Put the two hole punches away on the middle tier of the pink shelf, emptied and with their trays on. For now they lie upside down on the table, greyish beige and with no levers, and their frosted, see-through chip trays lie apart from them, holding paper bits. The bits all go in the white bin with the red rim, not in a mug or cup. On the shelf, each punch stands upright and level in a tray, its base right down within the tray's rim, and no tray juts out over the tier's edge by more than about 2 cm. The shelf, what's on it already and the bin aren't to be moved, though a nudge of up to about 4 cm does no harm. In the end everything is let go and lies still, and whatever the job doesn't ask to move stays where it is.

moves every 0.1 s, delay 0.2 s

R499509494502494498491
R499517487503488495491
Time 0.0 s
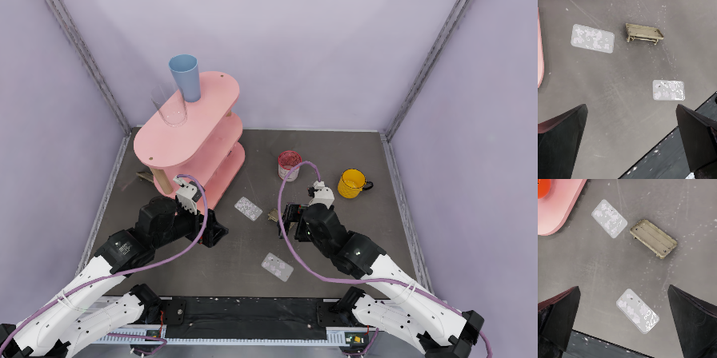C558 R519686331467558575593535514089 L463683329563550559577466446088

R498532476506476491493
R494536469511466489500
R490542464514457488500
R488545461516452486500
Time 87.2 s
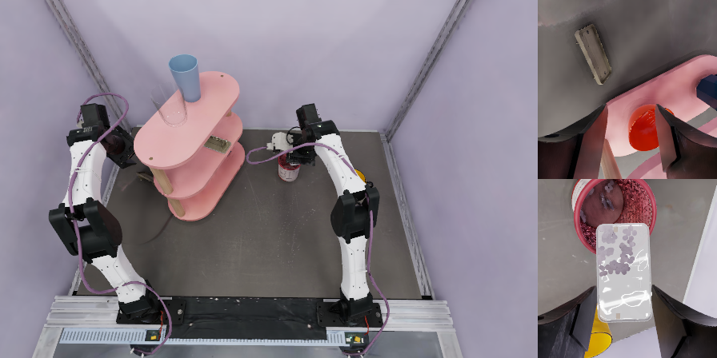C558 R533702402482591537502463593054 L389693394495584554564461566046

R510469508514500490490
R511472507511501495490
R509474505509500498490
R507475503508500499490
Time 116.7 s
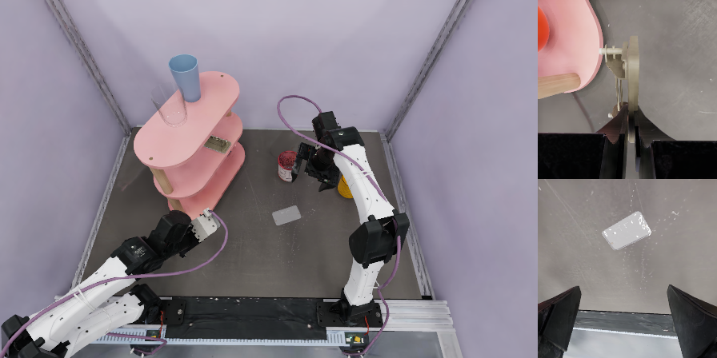C558 R532689365483596523595523477088 L448711332536575556545539420003

R495486495501512499460 L600447560546539508498
R492473491502523497464 L604439558548538507498
R488460487504531496490 L605435556549537507498
R486462486506532496494 L598433552547533506498
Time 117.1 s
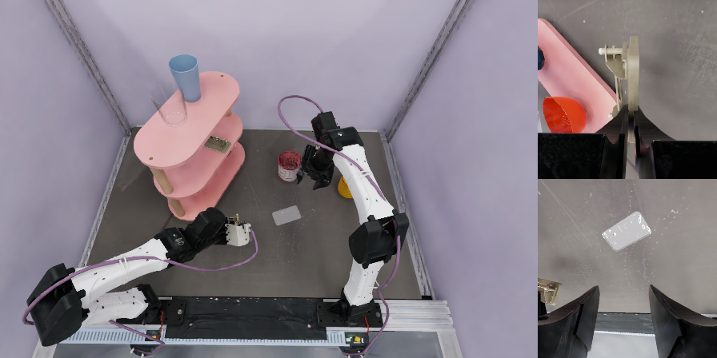C558 R531689365485596523593521471048 L468713341543570557506560421003

R487473484506530497500 L590432548546530505498
R492495485503522497500 L576435540540524502498
R495510489502515498500 L565439532536520500498
R497517493500509498500 L554444523530515497498
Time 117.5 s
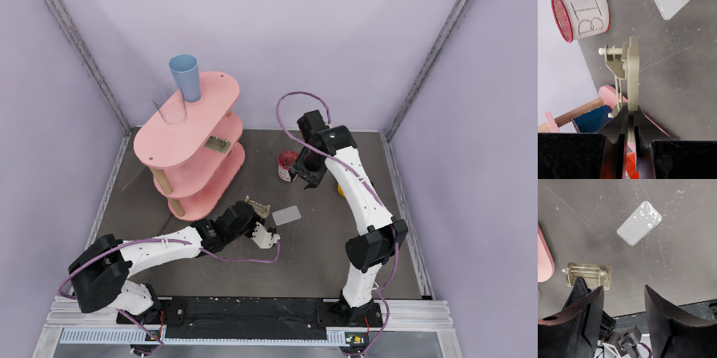C558 R525681361494595530585520451041 L491709353552561560469579447003

R495516499502506499500 L546448518525512495498
R495505504505504500500 L537452513520508492498
R497499505505502500500 L529453511516505489498
R499493505505501501500 L524455509513503488498
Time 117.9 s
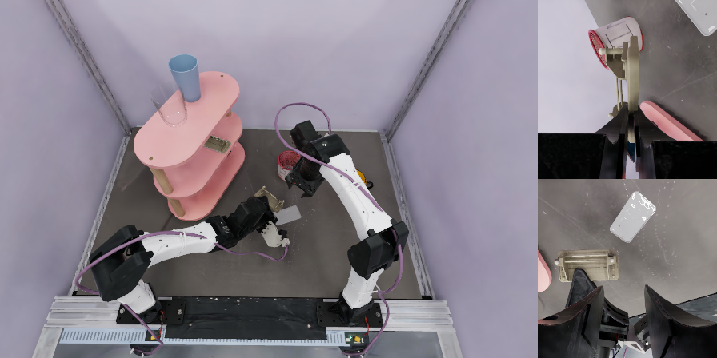C558 R524687357500596527580516443041 L501706359556555561454583468003

R500492504505501500500 L523456508511502487498
R500493503504501500500 L523457508510502487498
R501493503504501500500 L523457507510502486498
R501493502504501500500 L522458507510502486498
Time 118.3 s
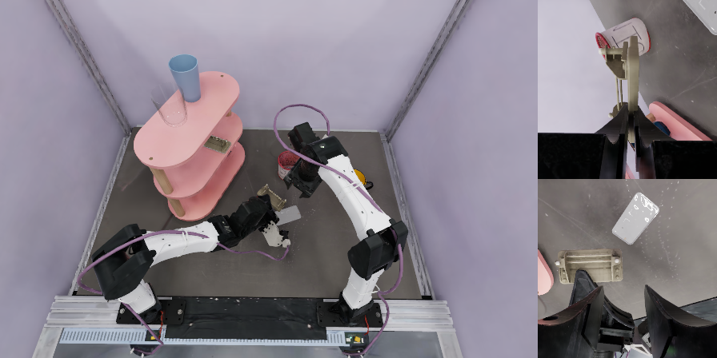C558 R523688358500596528580517442041 L502705359557554562452583472003

R501493502504501500500 L521460506509502487498
R501494502503501500500 L521460506509502487498
R501494502503500500500 L521460506509502486498
R501495502 L521460506509502487498
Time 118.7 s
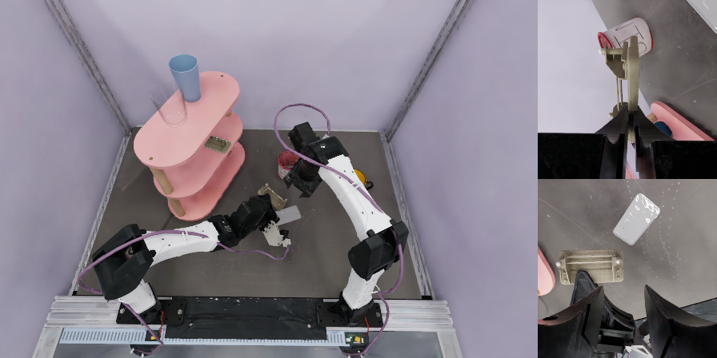C558 R523687358499596529579518442041 L502704359557554562452583472003

R501495502 L521460506509502487498
R501495502 L521460506509502487498
R501495502 L521460506509502486498
R501495502 L521460506509502486498
R501495502 L520462506509502487498
R501496501 L518466505508501488498
R500497501 L517467505508501489498
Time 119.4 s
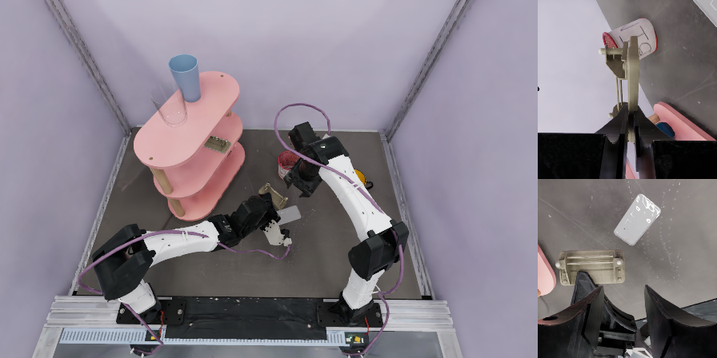C558 R523687358499596529579518442041 L503702360558552563454584473003

L517468505507501489498
L516468506507501489498
L516469506507501489498
L515470506507501489498
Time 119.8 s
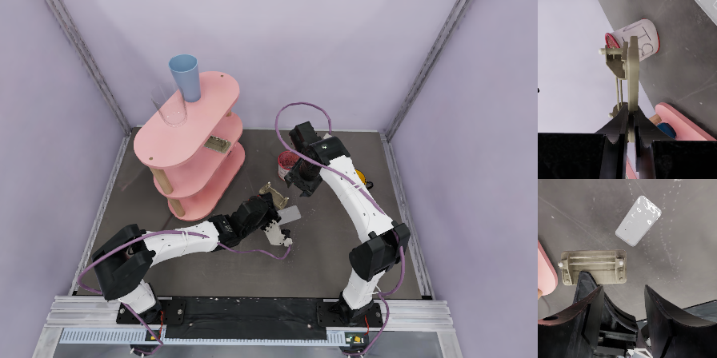C558 R523686358499595531579519442041 L504702360559551563454585474003

L515470506507501489498
L515470505507501489498
L515470506507501489498
L515470506507501489498
L515470505507501489498
L515470505507501489498
L515470506507501489498
L515470505507501489498
L515470505507501489498
L515470506507501489498
L515470505507501489498
L515470505507501489498
L515470505507501489498
L515470506507501489498
L515470505507501489498
L514472505507501490498
L513475504506501491498
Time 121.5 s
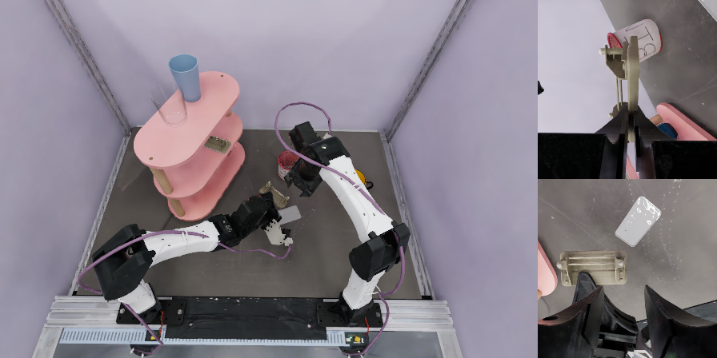C558 R523686358500595531579519442041 L504701360559550563455585475003

L512476504506501491498
L512476504506501492498
L512476504506501492498
L512477504505501492498
L511477504505501492498
L511477504505501492498
L511478504505501492498
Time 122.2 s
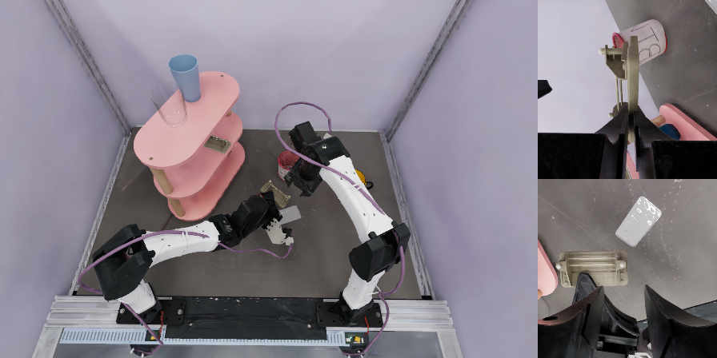C558 R523686358499595531579519442041 L505700360560549564456586476003

L511479504505501492498
L511479504505501492498
L511479504505501492498
L511478504505501492498
L511478504505501492498
L510480504505501492498
L509482503504501493498
